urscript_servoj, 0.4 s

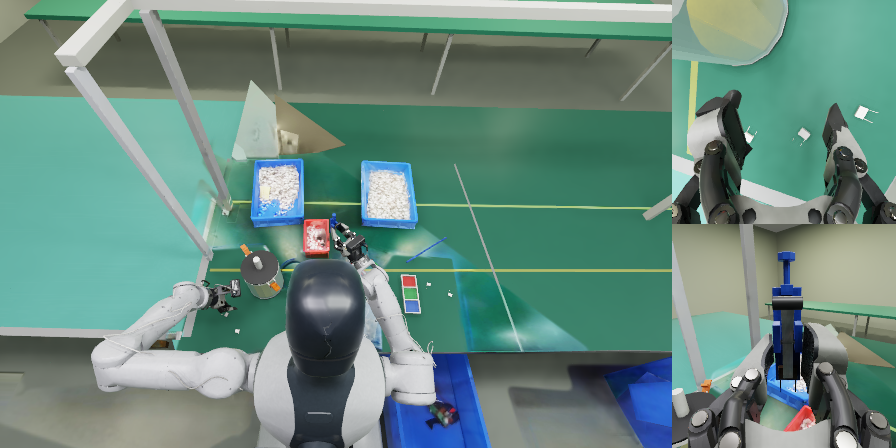R joints -69 -74 68 -110 -64 -12 2, 507 -32 447, 70 59 39, 65 -76 0, 24. L joints -19 -1 47 -99 63 -36 5, 330 395 124, 28 -44 -85, -95 -27 -17, 66. Camera -108 -20 1408, 55 -1 -84, 2 -100 2
servoj([-1.1983, -1.2893, 1.1818, -1.9140, -1.1214, -0.2047, 0.0360]) # right
rq_move(203) # right
servoj([-0.3294, -0.0107, 0.8257, -1.7289, 1.0996, -0.6370, 0.0857]) # left
rq_move(115) # left

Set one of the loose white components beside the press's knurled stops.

rq_move(255) # right
servoj([-0.3262, -0.4124, 1.0800, -1.7077, 1.3216, -0.5821, -0.2403]) # left
